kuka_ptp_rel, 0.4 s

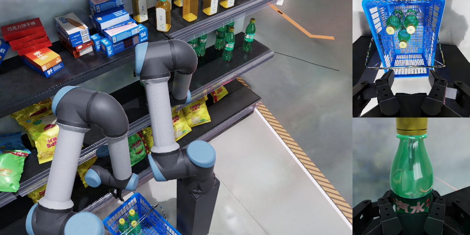R joints -205 -52 121 -227 -86 -1, 665 -401 777, 86 -34 -37, -37 -93 0, 55. L joints -234 -40 136 -173 -111 -58, 230 11 444, -42 -5 -91, 12 -99 0, 60. Camera -455 218 1801, 53 -40 -75, -60 -80 0

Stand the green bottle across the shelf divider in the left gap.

R: PTP_REL {A1 -12.74, A2 -1.51, A3 4.21, A4 -2.21, A5 6.76, A6 -2.77}
R: GRIP(15.0)
L: GRIP(59.7)
